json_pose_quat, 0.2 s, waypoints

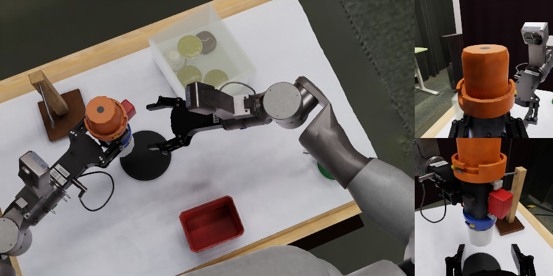R 413 -14 172, 31 88 -36, 94 -33 -1, 70. L 427 57 229, 42 -91 0, -91 -42 0, 48. Camera 97 9 1214, 24 -10 -97, -39 -92 0
{"right": {"position": [0.413, -0.014, 0.172], "rotation": [0.330, -0.674, -0.475, -0.460], "gripper": 0.070}, "left": {"position": [0.427, 0.057, 0.229], "rotation": [0.380, 0.598, -0.381, 0.595], "gripper": 0.048}}

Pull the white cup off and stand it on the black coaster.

{"right": {"position": [0.412, -0.006, 0.169], "rotation": [0.341, -0.664, -0.485, -0.457]}, "left": {"gripper": 0.034}}
